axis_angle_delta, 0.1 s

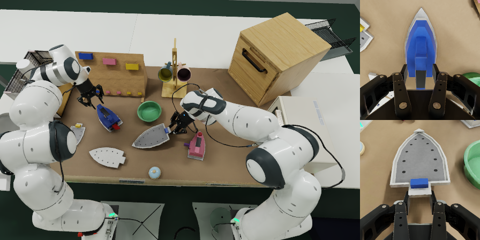R 447 35 50, -25 66 -70, 93 36 1, 36. L 554 443 121, -24 -24 -94, 73 -69 -1, 50. Camera -28 -24 1046, 48 1 -88, 3 -100 1

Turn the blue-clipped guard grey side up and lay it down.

right position: 0.1 -0.9 -2.8; rotation: -0.95 -0.20 0.23 4.2; gripper: 0.0
left position: 0.0 0.0 0.0; gripper: 5.0
